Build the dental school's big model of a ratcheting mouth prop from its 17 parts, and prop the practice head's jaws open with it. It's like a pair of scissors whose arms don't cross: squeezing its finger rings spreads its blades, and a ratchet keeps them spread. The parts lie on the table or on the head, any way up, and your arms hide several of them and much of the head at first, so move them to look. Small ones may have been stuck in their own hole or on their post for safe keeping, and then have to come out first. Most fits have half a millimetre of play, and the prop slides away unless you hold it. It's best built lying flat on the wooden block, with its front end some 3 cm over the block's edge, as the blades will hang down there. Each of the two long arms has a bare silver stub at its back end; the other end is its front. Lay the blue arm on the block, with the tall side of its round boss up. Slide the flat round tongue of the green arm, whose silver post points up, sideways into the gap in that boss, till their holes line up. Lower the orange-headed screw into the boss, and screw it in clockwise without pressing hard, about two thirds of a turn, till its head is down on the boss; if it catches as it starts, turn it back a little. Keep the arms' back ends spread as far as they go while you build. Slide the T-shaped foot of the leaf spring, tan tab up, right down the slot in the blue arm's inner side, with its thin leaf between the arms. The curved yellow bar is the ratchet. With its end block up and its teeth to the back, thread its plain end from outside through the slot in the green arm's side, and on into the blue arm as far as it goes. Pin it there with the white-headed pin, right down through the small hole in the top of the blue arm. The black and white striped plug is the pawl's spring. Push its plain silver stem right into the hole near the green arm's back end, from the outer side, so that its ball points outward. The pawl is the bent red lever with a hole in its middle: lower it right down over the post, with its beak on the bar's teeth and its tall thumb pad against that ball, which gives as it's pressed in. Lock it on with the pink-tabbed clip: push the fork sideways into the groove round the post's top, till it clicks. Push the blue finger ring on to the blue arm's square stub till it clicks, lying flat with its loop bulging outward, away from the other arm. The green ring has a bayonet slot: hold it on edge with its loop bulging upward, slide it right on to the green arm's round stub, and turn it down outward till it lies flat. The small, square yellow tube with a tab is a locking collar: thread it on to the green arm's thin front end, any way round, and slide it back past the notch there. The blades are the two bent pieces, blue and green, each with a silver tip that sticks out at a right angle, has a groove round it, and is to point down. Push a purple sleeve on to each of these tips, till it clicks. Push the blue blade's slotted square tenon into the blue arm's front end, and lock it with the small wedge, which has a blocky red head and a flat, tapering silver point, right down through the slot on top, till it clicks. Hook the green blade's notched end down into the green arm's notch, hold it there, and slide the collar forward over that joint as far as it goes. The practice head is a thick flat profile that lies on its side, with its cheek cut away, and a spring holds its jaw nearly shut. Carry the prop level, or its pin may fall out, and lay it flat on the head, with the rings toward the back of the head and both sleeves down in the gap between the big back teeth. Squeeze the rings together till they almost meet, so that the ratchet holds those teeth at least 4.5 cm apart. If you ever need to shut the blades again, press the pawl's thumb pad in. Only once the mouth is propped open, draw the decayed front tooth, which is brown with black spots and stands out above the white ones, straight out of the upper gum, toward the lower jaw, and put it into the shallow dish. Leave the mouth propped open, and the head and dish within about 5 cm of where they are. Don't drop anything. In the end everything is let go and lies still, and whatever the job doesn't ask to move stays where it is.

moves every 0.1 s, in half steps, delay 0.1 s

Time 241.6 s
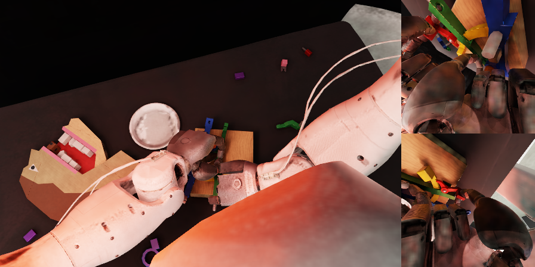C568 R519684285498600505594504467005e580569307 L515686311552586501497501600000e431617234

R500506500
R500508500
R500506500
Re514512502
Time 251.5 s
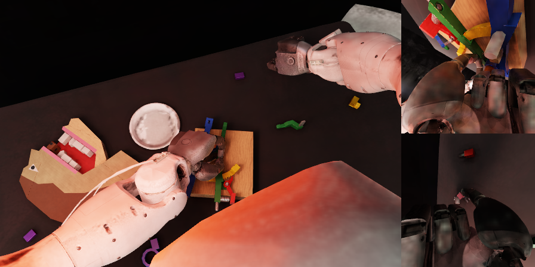C568 R563695388512574566597506475009e589593308 L515686311551586503493500600000e431617234

R502470501
R501484503
R501496503
hold
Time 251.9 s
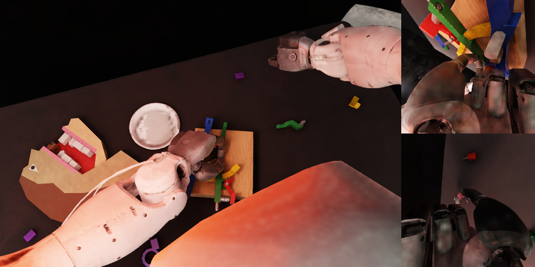C568 R563691388513574566597506475009e590589308 L515686311551586503493500600000e431617234

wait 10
R498500490499508502493
R495500482498516504493
R492498474495524506493
R490498465494532508493
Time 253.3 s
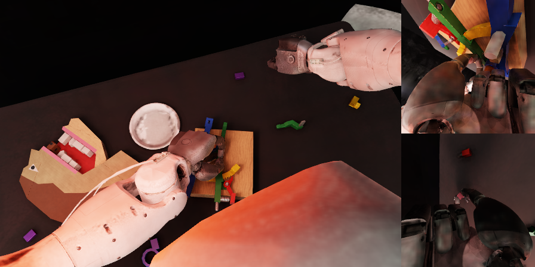C568 R562692384518576563593507464009e591587308 L515686311551586503493500600000e431617234

R489498457493540510493
R487498452491544511493
R486498450491546511493
R486500450491546511493
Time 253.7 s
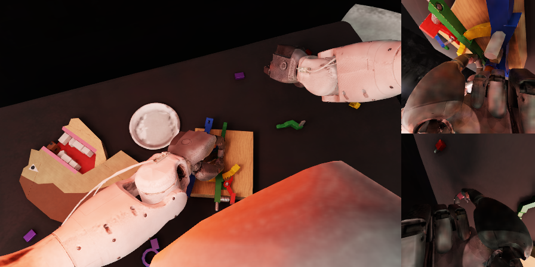C568 R559692373531581549576510436009e593582308 L515686311551586503493500600000e431617234

R487500452491542509493
R488500455493540510493
R488500464494534508493
R491502472495526506493
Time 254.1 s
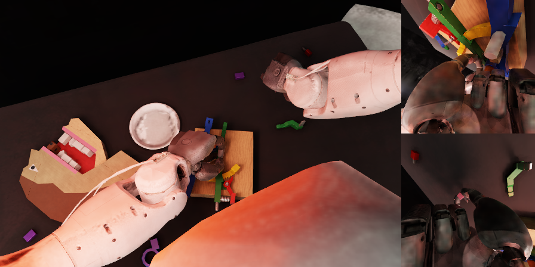C568 R556692363537587533551510415009e595582308 L515686311551586503493500600000e431617234

R495514482498516504493e507518499
R500526491499508502493e502528501
R502518496
R498504499
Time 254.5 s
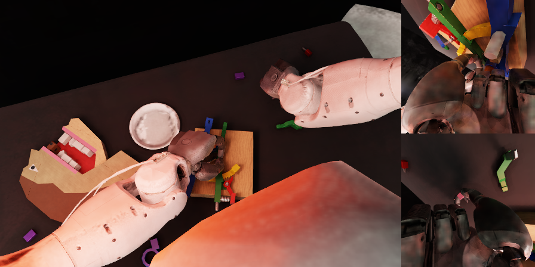C568 R555696361538587530546510412009e595584308 L515686311551586503493500600000e431617234

hold
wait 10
R500508500
R502516501
R503514499
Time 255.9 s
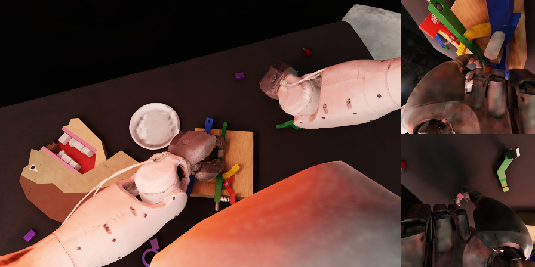C568 R555697361538587530546511412009e594585308 L515686311551586503493500600000e431617234

R501510498
R500504500500500500522
R500502500500500500522
R501502498500500500515
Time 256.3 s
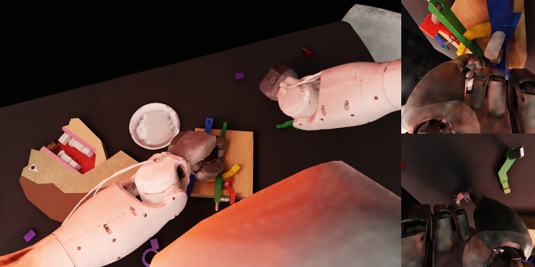C568 R556698361538587530546511412024e594586308 L515686311551586503493500600000e431617234

hold
hold
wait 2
R500484500
R500468500
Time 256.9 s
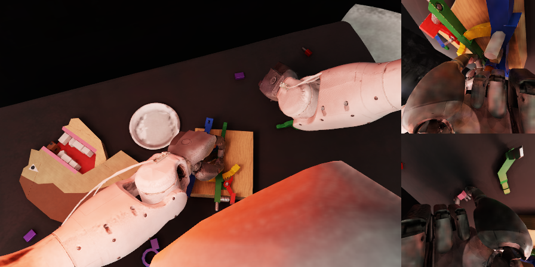C568 R555697360538588530546511412026e595585308 L515686311551586503493500600000e431617234

R501464503498498504500
R500466500494498508500
R500480500490496517505
R500492500487492525505
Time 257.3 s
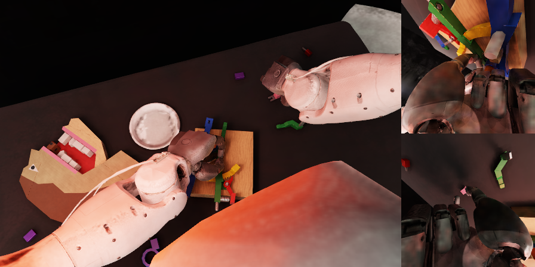C568 R555691360531591527547510412028e600581306 L515686311551586503493500600000e431617234

R504496502481490531500
R502496501476488538500
R503498499477490536500
R503498499479490532500
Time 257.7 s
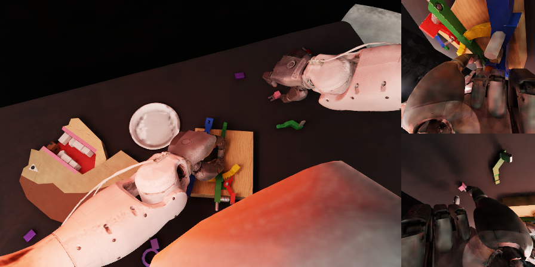C568 R555690360501599511552509415030e608583304 L515686311551586503493500600000e431617234

R502498501484492526500
R502500501489494519500
R501500498494498508500
hold
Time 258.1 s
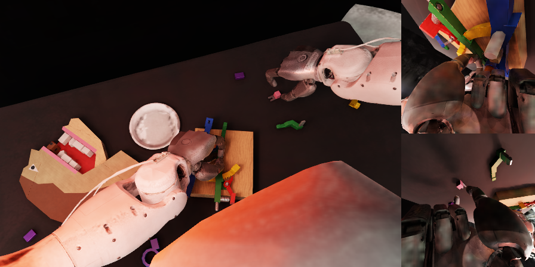C568 R555690360490599504554509417030e611586303 L515686311551586503493500600000e431617234

hold
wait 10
R501512503500504500500
R501524503500506500500
R497522501499506502500
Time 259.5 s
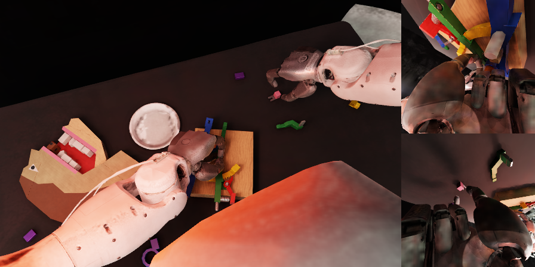C568 R556692360490599504552509415030e610587303 L515686311551586503493500600000e431617234

R497520501
R499522502
R498520499500502500500
R496514498
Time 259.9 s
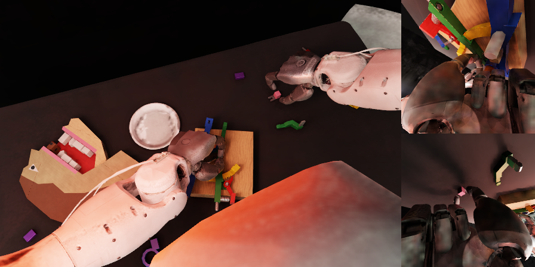C568 R555696361490599504550508414030e608590304 L515686311551586503493500600000e431617234

R497510501
R497508501502500501469
R498506499502498501469
R500504500500498500492
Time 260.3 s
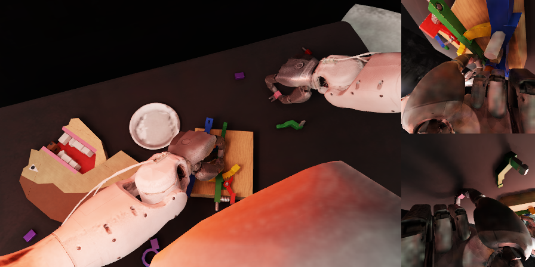C568 R555698361490599505550510414010e608592304 L515686311551586503493500600000e431617234

R500502500500500500493
R499502497500500500493
R499502497498500499493
R501490498
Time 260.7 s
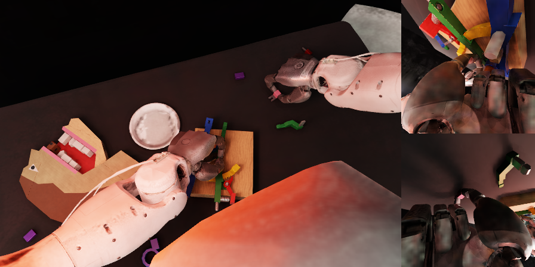C568 R555698361490599504550509414010e608591304 L515686311551586503493500600000e431617234

R501478498
R499482502
R499482502
R500476500
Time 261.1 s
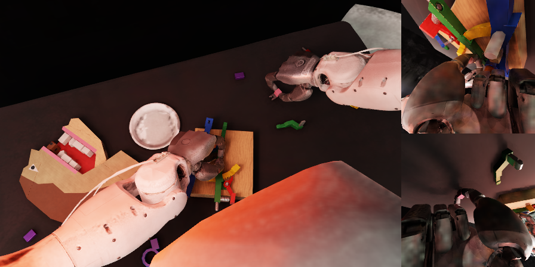C568 R555694360490599504550508414010e609589304 L515686311551586503493500600000e431617234

R501472503
R501484503
R499494502
hold
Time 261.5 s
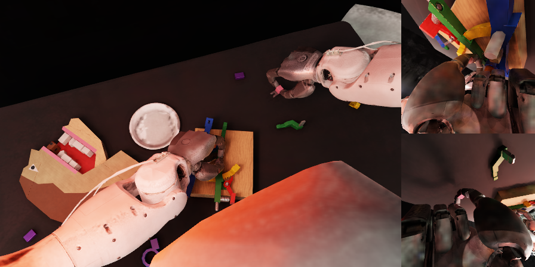C568 R555691361490599504550509414010e611586303 L515686311551586503493500600000e431617234

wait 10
R490496482500494500493 L498484499
R481490465500490500493 L500466500
R466484445500484500493 L489454500
R455480429499478502493 L478452495
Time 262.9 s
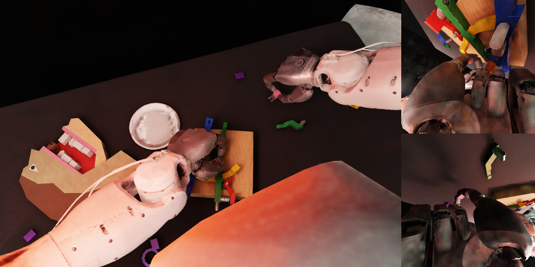C568 R549689351490599503558508419010e612583303 L514679310551586503493501600000e427614231

R447474414499474502493 L449462486500496504500
R441470403499470502493 L427472476500496509500
R438470399497470501493 L404480470500498511500
R438472399498470499493 L389484465500498511500
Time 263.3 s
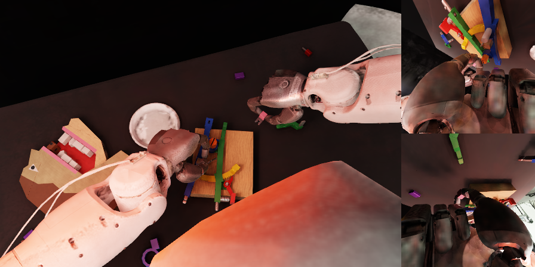C568 R537683330489599499574508434010e611577303 L497674305545589503492501600000e420607221

R438470399500468500493 L381488461500496511500
R438470399499468502493 L383488462499496513500
R436474399497470501493 L383488462499498513500
R437476397498470499493 L383488462500498511500
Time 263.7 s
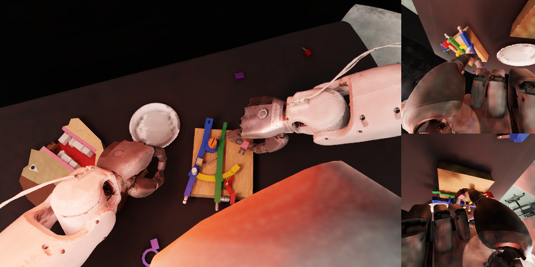C568 R524677308489599495588507453010e606574304 L472671296538593503490501600000e414600204

R437482397500468500493 L381488461500496511500
R435490396499468502493 L381488461499496513500
R437512397497468501493 L395490465498496510500
R439530398498468499493 L408490469499498508500
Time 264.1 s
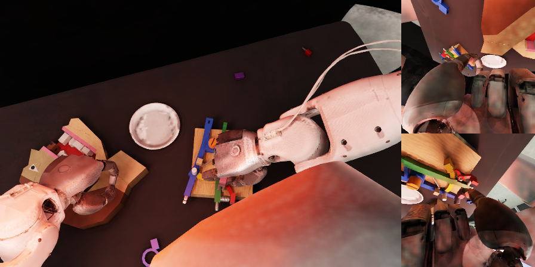C568 R512676289490599492596508472010e595575307 L450669289531595502488501599000e413595192

R443548404498472499493 L431492478499498506500
R447560412497474501493 L448494483499498506500
R457560426497478501493 L473496492
R464558435497482501493 L494496499
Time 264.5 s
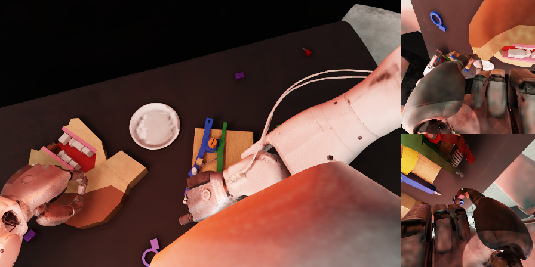C568 R501687272492599490599507490010e578584308 L439668285527596502488502599000e413594186

R477552459499488502493
R488544479500494500493
R495524491
R500506496
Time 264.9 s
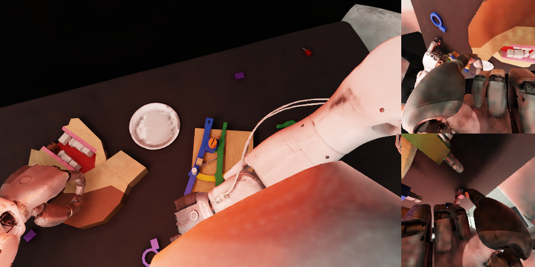C568 R498696266492599489600508496010e570592307 L439668285527596502488502599000e413593186

hold
hold
R500506500500496500493 L511504496503508499525
R501512503 L521510492504518500525
R500510500 L536516488507530499517
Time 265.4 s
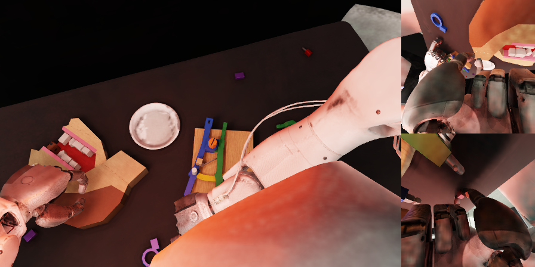C568 R498697267492599489600508497010e570593307 L441669284527596502494500600021e413594187

R500506500 L546518486509536500500
R500504500500498500521 L554522483509542500500
R501502498500498500521 L562524480510550498500
R502484501498500499515 L565526479512552499500
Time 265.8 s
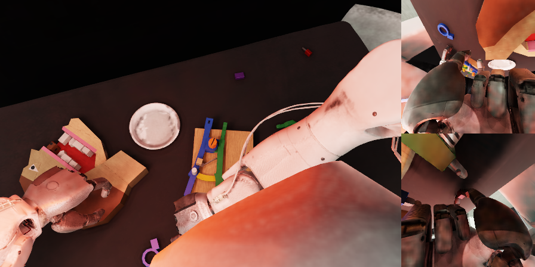C568 R498698266492599489600508498024e570592307 L454674280528596500531491595023e413596192

R502466501 L565526479512550499500
R508456512500504500500 L565526479512550499500
R517450521500506500500 L565526479512550499500
R531446543497514501500 L565526479511550500500
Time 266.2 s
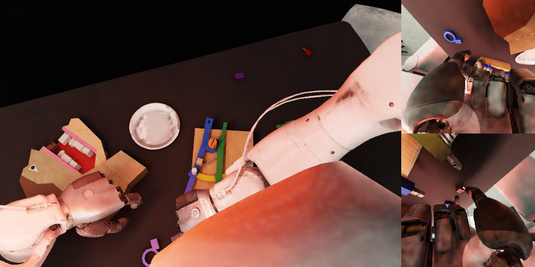C568 R500689268492599488600507496025e575586308 L466679277528596498560484579023e413597201

R542444557496520500500 L565524479511552500500
R550442564496524500500 L565524479510552498500
R553438568496526500500 L561522482512550499500
R557456572496528500500 L561524482511550500500
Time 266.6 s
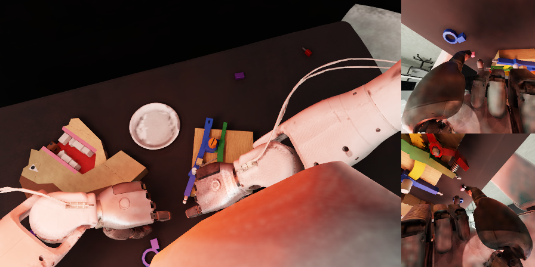C568 R512676283490599486597507476025e593576307 L481685272527596495586478545023e417594219

R560476576496530500500 L563526478511552500500e538482596
R566484583494532499500 L557522482512548499500
R573486590493534501500 L551518484509540500500
R576486594493536501500e586498465 L540514485506530501500e535492558
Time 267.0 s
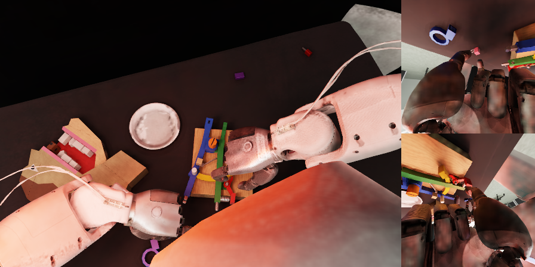C568 R524673299487598485590506456025e609572302 L492689268525597494596476516023e423592233

R576484594494536499500 L529510489505524498500e535482553
R576486594494536499500 L514506498503514499500
R574486593493536501500 L504502500
R567488581494532499500
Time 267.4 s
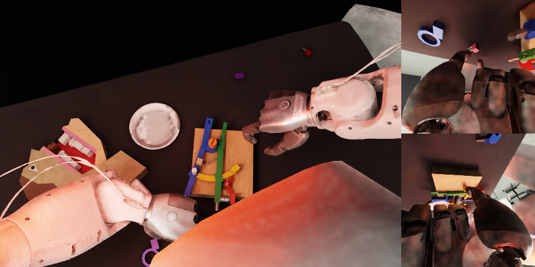C568 R540670319482597484575503434025e623572296 L495691267525597493597475506023e428590241

R558488570496528500500 Le520474524
R545490556497520501500 Le524470530
R535494540497516501500
R518498519498508499500
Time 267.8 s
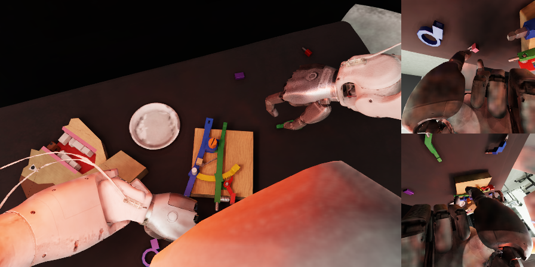C568 R550668331480597485563501422025e628572292 L496690267525597493597475505023e430588243

R505500504
hold
hold
hold
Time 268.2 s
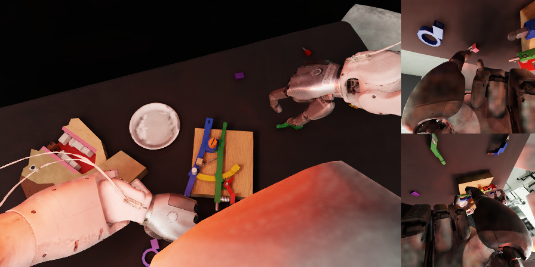C568 R551668331480597485562500422025e629572291 L495691267525597493597475505023e430587244

hold
hold
hold
L503512499
L504524500500502500500
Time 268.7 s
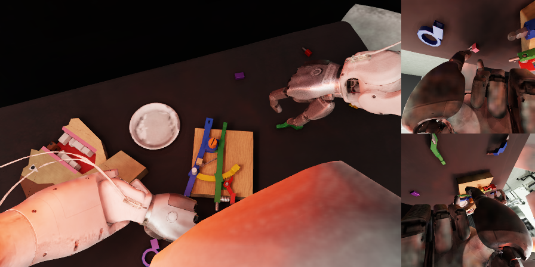C568 R551668331480597485562500422025e629572291 L495691267525597493597475506023e431588245

L503522499
L504518500e520502520
L504520500e521502523
L504518500502502501500
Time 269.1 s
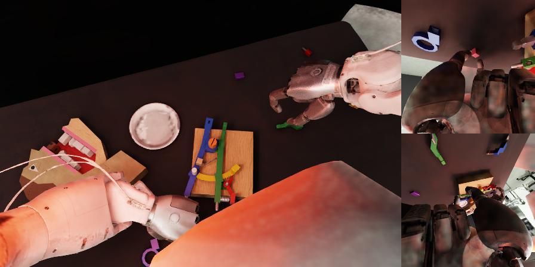C568 R551668331480597485562500422025e629572291 L496696268525597493597475505023e433590247

L503514497
L501510498
L500510500500500500476
L500508500500500500476
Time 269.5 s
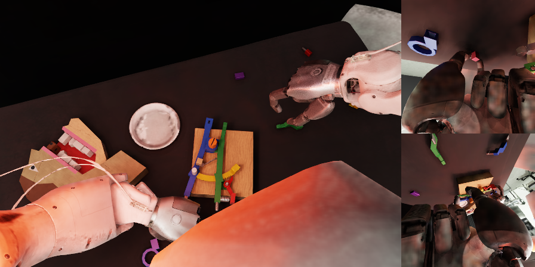C568 R551668331480597485562500422025e629572291 L496699267525597493597475504011e435591248

L500504500500502500492e509498509
L500504500500502500492e509496509
L498502499500500500492
hold
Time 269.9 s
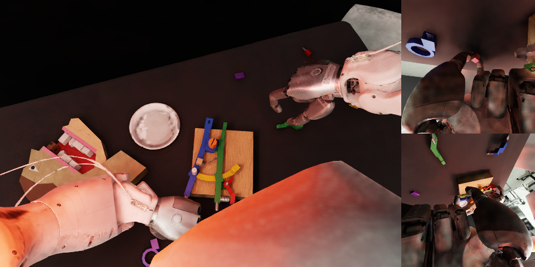C568 R551668331480597485562500422025e629572291 L497699267526596494597474503012e436591249

L498490499
L498480499
L499484502
L500484500
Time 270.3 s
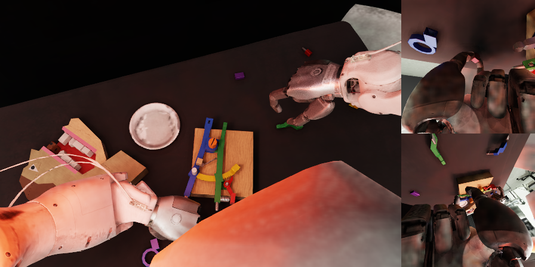C568 R551668331480597485562500422025e629572291 L497696267525597494597475503012e435589249

L500476500
L497472501
L498484499
L500496500
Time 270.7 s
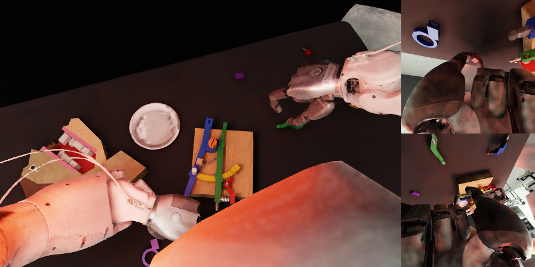C568 R551668331480597485562500422025e629572291 L497692267525597493597475503012e434586248

hold
hold
R486506487497498507540 L503494508499490502492
R473512472494498513540 L504488515496482505492
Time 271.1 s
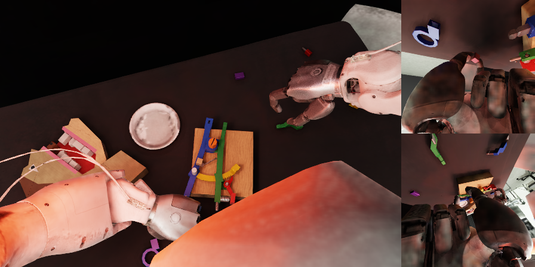C568 R549668330478596484563501422045e628573292 L497691268525597494597476506012e434584248

R456522456494496517534 L508478526495472506492
R444528444492494523517 L512474532497466507492
R435536431489492528508 L513468539496458509492
R425540422488490532500 L516464542493452510492
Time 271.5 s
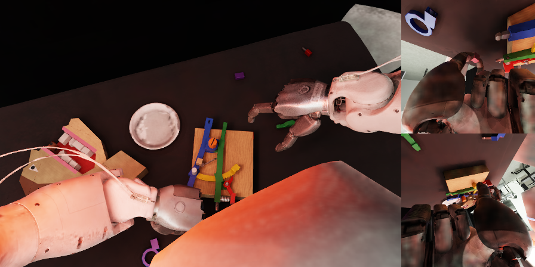C568 R538674319463590477565508424078e624579296 L499686274520598496593482532012e433580246

R428538426489490530500 L517468545493450510492
R437534432490492526500 L515472544493450510492
R451532449491494520500 L515478544493452510492
R461532465493496515500 L517484545495452511492
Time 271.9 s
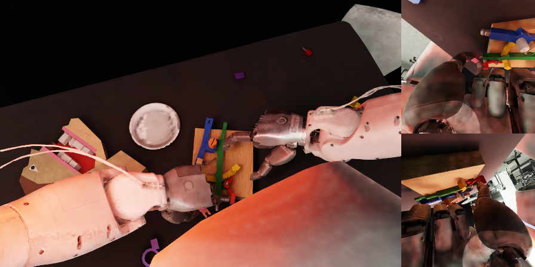C568 R525681306448579468567515428078e615589301 L503680283514599497575491565012e432575245

R473534483497498507500 L518492543495450511492
R482538496 L518496543494450508492
R491522500 L516498538494456508492
R496504498e510514493 L516500533494460508492
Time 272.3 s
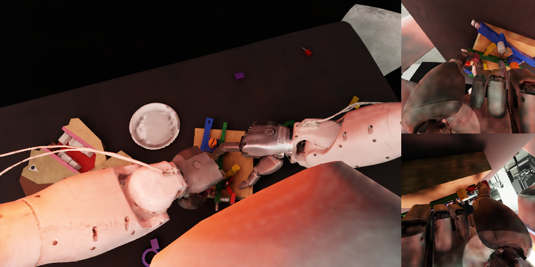C568 R520687304446577466568516428078e611596302 L506679293507600496543500590012e435576248

Re515512491 L514504526495468506492
L511508520496476505492
L506520511498488504492
L503534503499496502492
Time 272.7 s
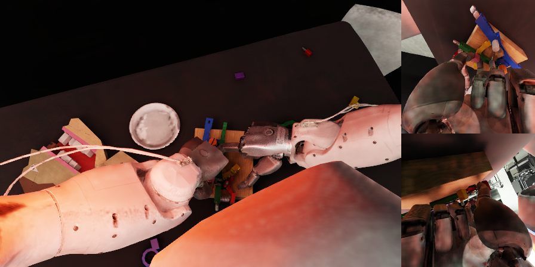C568 R521688304446577466568516428078e611598301 L508681297505600495530504595012e438578251

L502522501
L502506501
hold
hold
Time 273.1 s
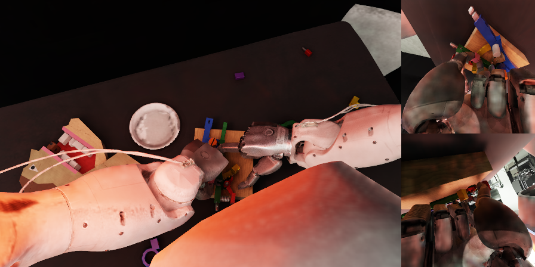C568 R520687304446577466567516428078e611598301 L508684297504600495529504596012e439580252

hold
R497502501 L504498500
R495502502 L506500501
R493500501 L507500499
R493500501 L505500498
R493502501 L505500498
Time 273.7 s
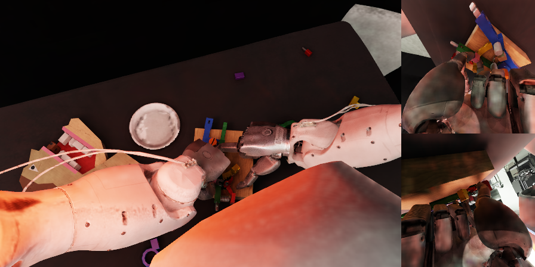C568 R519688304446577466568516428078e611598301 L510684297504600495529504596012e440580252

R492502503e504510495 L507500499501498498492
R492500503e507510494 L507502499
R497502503 L506502501
hold
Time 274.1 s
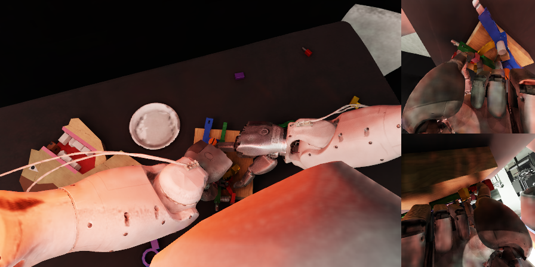C568 R518688305446577466567516428078e611600301 L511684297505600495529503596012e440581253

hold
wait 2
R496500500 L503500499
R493500501 L505500498
R495502502500502500500 L505502498
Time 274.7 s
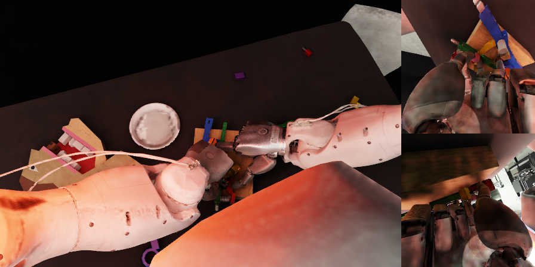C568 R517688305446577466567516428078e611600301 L512684297505600495528503596012e440581253

L505502498
L507500499
L507500499
L507500499
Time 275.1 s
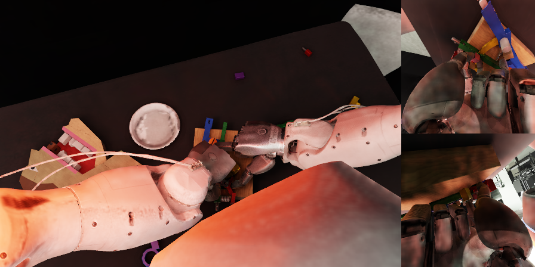C568 R517688305446577467567516428078e610600301 L513684296505600495528503596012e441581254

L508500497
L508500497
L505500498
Re507506494
